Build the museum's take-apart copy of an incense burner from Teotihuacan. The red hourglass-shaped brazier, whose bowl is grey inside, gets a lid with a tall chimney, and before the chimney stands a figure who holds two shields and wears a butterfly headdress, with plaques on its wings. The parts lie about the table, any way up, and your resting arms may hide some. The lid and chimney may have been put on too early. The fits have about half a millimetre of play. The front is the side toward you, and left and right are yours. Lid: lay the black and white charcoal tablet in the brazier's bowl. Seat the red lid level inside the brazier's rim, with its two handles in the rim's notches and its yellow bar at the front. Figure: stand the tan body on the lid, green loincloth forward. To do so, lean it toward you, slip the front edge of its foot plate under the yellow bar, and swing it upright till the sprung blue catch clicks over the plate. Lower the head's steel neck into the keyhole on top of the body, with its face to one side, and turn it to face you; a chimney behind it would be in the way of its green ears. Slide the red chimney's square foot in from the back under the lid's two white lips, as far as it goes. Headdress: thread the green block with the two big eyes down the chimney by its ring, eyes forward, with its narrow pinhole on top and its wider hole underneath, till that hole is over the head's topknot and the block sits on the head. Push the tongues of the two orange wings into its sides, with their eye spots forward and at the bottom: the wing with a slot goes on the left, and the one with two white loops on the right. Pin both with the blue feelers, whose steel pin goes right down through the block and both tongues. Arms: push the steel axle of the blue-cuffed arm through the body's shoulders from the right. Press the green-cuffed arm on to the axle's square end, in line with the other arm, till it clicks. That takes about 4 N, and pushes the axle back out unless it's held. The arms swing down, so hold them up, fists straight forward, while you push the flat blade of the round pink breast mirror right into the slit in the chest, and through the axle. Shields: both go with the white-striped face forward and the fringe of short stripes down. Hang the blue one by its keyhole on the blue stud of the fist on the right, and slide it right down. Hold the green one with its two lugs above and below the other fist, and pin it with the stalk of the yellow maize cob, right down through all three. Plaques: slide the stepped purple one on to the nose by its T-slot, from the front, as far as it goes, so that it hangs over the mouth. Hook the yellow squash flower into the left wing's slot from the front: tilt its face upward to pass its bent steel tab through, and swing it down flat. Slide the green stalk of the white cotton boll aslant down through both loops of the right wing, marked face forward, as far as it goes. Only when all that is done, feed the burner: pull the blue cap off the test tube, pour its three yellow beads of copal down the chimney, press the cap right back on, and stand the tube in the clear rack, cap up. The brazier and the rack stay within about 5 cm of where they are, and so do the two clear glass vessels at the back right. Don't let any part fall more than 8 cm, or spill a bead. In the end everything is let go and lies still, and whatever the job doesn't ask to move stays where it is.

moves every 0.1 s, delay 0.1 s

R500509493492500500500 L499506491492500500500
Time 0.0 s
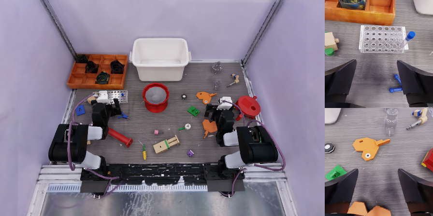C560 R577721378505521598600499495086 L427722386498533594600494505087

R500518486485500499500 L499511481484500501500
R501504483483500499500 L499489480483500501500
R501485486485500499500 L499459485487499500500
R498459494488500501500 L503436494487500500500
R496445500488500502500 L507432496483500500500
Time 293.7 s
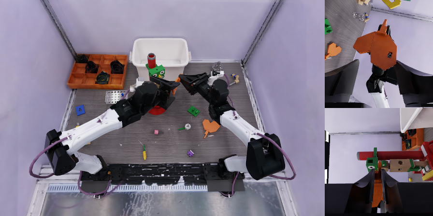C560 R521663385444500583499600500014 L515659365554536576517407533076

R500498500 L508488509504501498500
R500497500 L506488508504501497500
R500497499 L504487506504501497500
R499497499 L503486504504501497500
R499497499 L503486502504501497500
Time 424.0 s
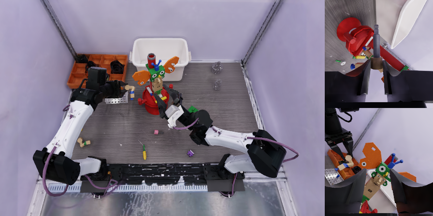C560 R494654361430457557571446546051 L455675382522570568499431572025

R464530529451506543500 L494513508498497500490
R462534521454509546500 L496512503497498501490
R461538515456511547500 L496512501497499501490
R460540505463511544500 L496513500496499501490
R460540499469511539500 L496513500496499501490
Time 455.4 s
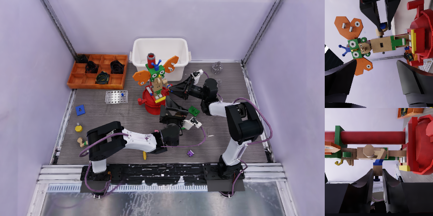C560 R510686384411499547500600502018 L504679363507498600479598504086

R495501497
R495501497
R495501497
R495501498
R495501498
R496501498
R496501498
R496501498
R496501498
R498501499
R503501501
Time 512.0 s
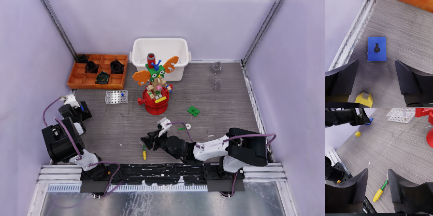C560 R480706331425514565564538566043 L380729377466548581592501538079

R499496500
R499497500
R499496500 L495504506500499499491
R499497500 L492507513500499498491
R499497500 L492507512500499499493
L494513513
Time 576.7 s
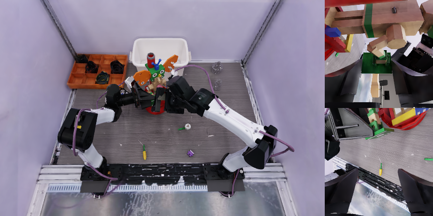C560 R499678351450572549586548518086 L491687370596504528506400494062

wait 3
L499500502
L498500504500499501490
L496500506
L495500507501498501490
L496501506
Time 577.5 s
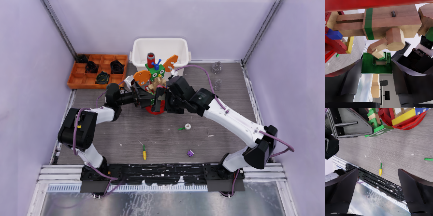C560 R499678351450572549586548518086 L490687371596504528506400494062

L497503505
L498503503
L499502502
hold
hold
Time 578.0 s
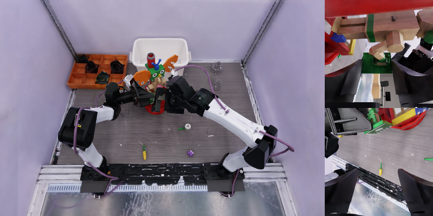C560 R499678351450572549586548518086 L490687373596504529507400493062

R501505497504492494469 L499501501
R502511494507484488469 L498501502
R500519489511472480478 L498501502
R499526485513463475500 L499501502
R496530484514457471500
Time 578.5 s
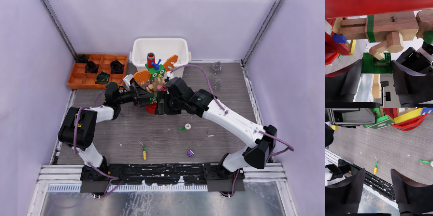C560 R499681348450574545586535537055 L489687373596504529507400493062

R495529484515454471500
R494525485515452472500
R494524485515451473500
R495523486515450474500
R495523486514449475500
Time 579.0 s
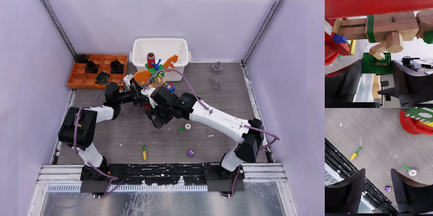C560 R495691342455584530557502582055 L489687373596504529507400493062

R495522487513449476500
R494520487513448477500
R492520487512447478500
R492520486511447479500
R491520486510446479500
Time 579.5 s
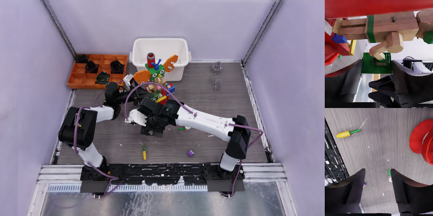C560 R490698336463592517497481598055 L489687373596504529506400493062

R491520485509446480500
R490519483508446481500
R490519481507445481500
R490520480506445481500
R490520478505444482500
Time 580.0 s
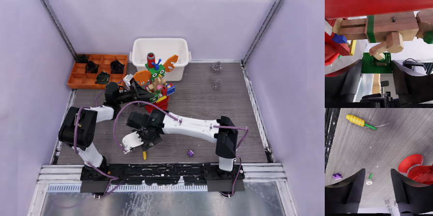C560 R484705330474596507441479578055 L489687373596504529506400493062

R491522476503444482500
R492522475503444482500
R491522473501444482500
R492523470500445482500
R489526472500455487500
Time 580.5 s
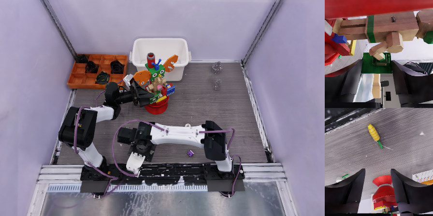C560 R475713318490600500402491518055 L489687373596504529506400493062

R486528474500464491500
R498530483499478492500
R508532491498487491500
R513526497498494491500
R515521499498496491500
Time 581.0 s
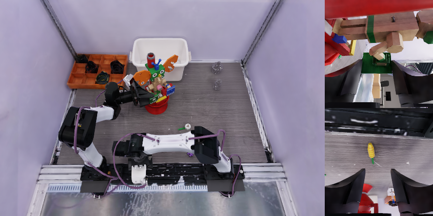C560 R471720311497600498401496489055 L489687373596504529506400493062

R512516499499498492500
R512513500499498493500
R513513499499499493500
R513513500499499493500
R512512500499499493500
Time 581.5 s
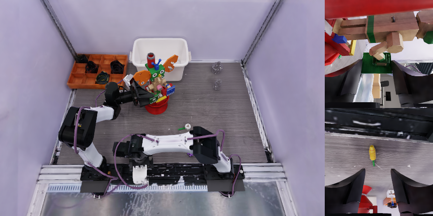C560 R472722311498600498401498487055 L489687373596504529507400493062

R509509500499499494500
R508504500499500496500
R506500500
R504498500
R502498500
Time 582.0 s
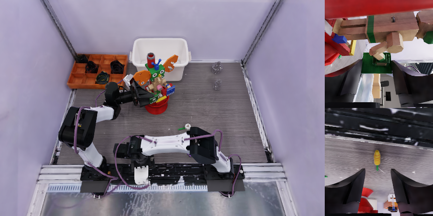C560 R474725311503600498401503486055 L489687373596504529507400493062

R501498499
R500498499
R499498499
R499497500
R499497500
R499497500
R499497500
R499497500
R499497500
R500505500499501503485
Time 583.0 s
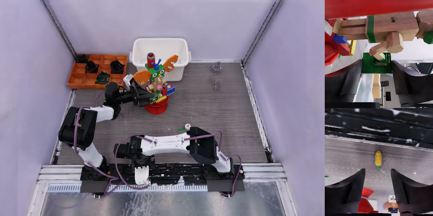C560 R474725310504600497401504486055 L489687373596504529507400493062

R501512500498501504485
R500511500498501505489
R493509501499501506500
R488506502500501507500
R488506503500501507500
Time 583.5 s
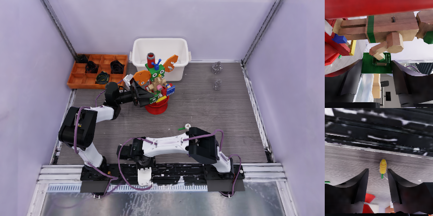C560 R477730309505600495401504486041 L489687373596504529507400493062

R491505503500501506500
R492506503500501505500
R492506502500500505500
R492506502500500504500
R493507502500500504500
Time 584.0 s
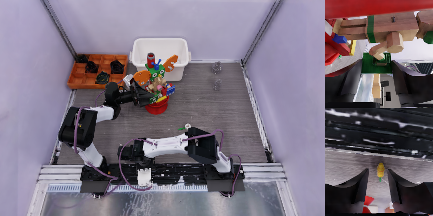C560 R476733309503600495401502486041 L489687373596504529507400493062

R493507502500500503500
R494507502
R494505503
R495505503
R495505502
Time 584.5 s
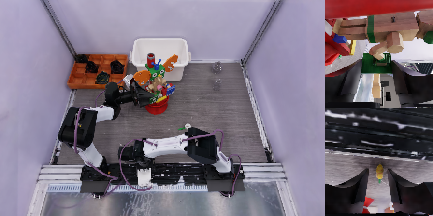C560 R476734309502600495401501486041 L489687373596504529507400493062

R495505502
R496505503
R497505502
R498505502
R499504501
